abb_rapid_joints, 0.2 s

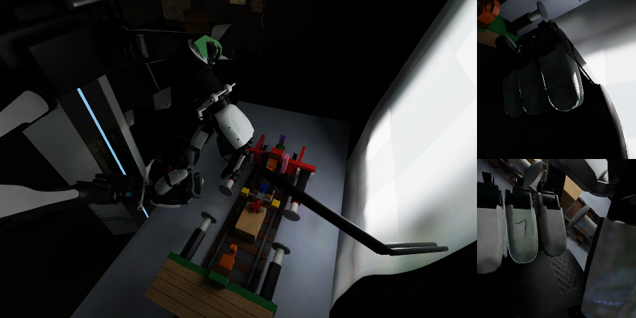R joints -66 -67 31 39 59 65, 311 -30 175, 87 14 47, -35 -49 80, 46, tips 38 103 69, 40 32 75, 23 74 8, 39 72 -5, 53 72 -17. L joints -16 -86 54 37 81 -28, 394 -42 281, -6 -80 -60, 91 20 -36, 61, tips 26 -115 75, 29 -28 78, 20 -74 9, 32 -73 -5, 47 -73 -20. Camera 619 -317 679, -32 60 -73, 88 47 0
T_ROB_R: MoveAbsJ [-66.2,-67.3,30.6,39.2,58.9,64.9], vmax, fine, tool0;
T_ROB_R: g_MoveTo 45.8;
T_ROB_R: Set_thumb [38.2,103.5,69.4];
T_ROB_R: Set_index [39.7,32.3,75.1];
T_ROB_R: Set_middle [23.4,73.7,8.3];
T_ROB_R: Set_ring [38.7,71.8,-4.9];
T_ROB_R: Set_little [52.8,72.4,-16.6];
T_ROB_L: MoveAbsJ [-16.0,-86.3,53.5,37.2,80.9,-27.9], vmax, fine, tool0;
T_ROB_L: g_MoveTo 60.8;
T_ROB_L: Set_thumb [26.3,-115.4,75.0];
T_ROB_L: Set_index [29.2,-28.5,78.0];
T_ROB_L: Set_middle [19.5,-73.9,8.9];
T_ROB_L: Set_ring [32.0,-72.9,-4.8];
T_ROB_L: Set_little [47.4,-72.7,-19.8];

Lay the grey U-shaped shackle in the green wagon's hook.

T_ROB_R: MoveAbsJ [-66.9,-62.3,32.5,35.4,57.8,61.7], vmax, fine, tool0;
T_ROB_R: g_MoveTo 0.0;
T_ROB_R: Set_middle [23.3,73.7,8.2];
T_ROB_R: Set_ring [38.6,71.8,-5.0];
T_ROB_R: Set_little [52.8,72.4,-16.7];
T_ROB_L: g_MoveTo 66.6;
T_ROB_L: Set_thumb [26.4,-115.1,75.0];
T_ROB_L: Set_index [29.2,-28.8,78.0];
T_ROB_L: Set_little [47.3,-72.7,-19.9];
